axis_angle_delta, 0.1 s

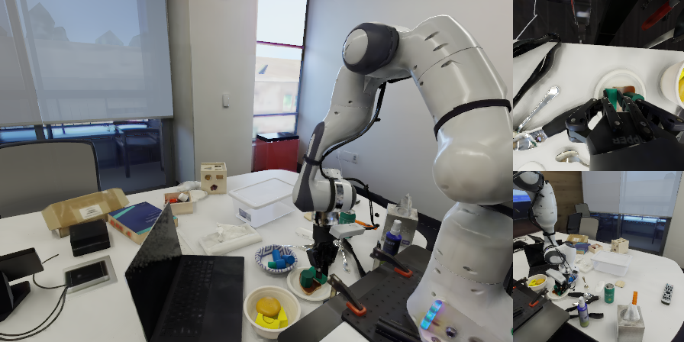R 342 -49 39, -26 20 -94, 4 98 20, 28. Camera -89 580 656, 74 -58 -35, -60 -80 4

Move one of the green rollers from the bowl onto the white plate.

position: -0.2 -0.3 -0.2; rotation: 0.05 -0.93 0.36 1.5; gripper: 4.1
